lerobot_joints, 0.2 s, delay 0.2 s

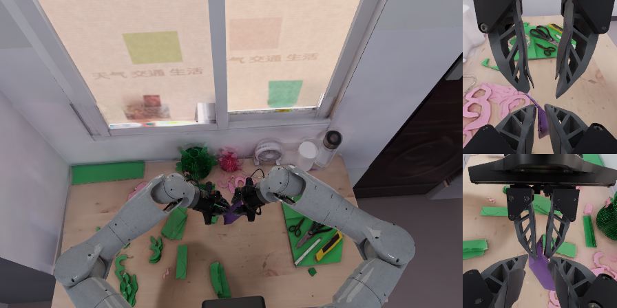R joints -9 -39 5 -103 48 37 48, 412 -30 182, 4 61 -79, 100 -5 0, 29. L joints 19 -45 -11 -94 -41 28 -54, 416 -5 158, -4 -71 -71, -100 5 0, 9. Camera 20 5 1246, 50 -3 -87, -6 -100 0
{"right_j1.pos": -9.2, "right_j2.pos": -39.1, "right_j3.pos": 4.9, "right_j4.pos": -102.8, "right_j5.pos": 47.6, "right_j6.pos": 37.1, "right_j7.pos": 48.0, "right_grip.pos": 36, "left_j1.pos": 18.8, "left_j2.pos": -44.5, "left_j3.pos": -10.8, "left_j4.pos": -94.3, "left_j5.pos": -40.6, "left_j6.pos": 28.0, "left_j7.pos": -53.8, "left_grip.pos": 12}

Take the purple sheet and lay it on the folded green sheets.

{"right_j1.pos": -8.2, "right_j2.pos": -38.1, "right_j3.pos": 5.2, "right_j4.pos": -103.1, "right_j5.pos": 47.6, "right_j6.pos": 37.2, "right_j7.pos": 49.4, "right_grip.pos": 38, "left_j1.pos": 18.8, "left_j2.pos": -44.5, "left_j3.pos": -10.8, "left_j4.pos": -94.3, "left_j5.pos": -40.6, "left_j6.pos": 28.0, "left_j7.pos": -53.8, "left_grip.pos": 0}
